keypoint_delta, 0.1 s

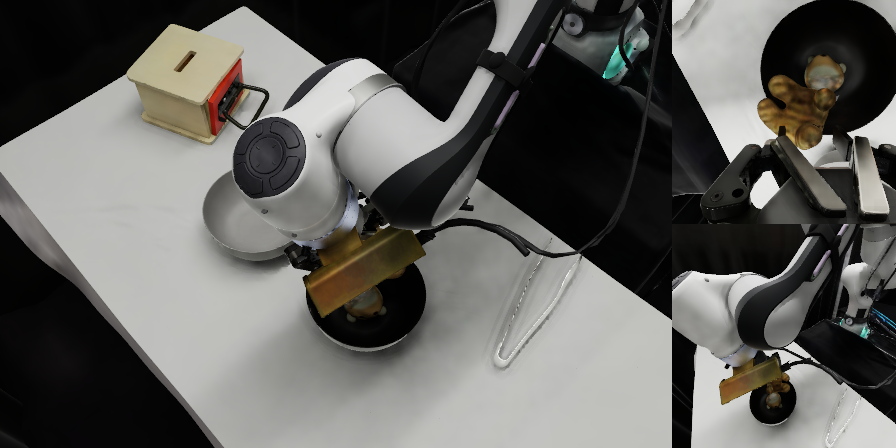R 20 717 432, 21 93 29, -84 32 -44, 54. Camera 842, 0 84 55, 100 0 0

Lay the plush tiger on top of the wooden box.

R503501501502501499494502493
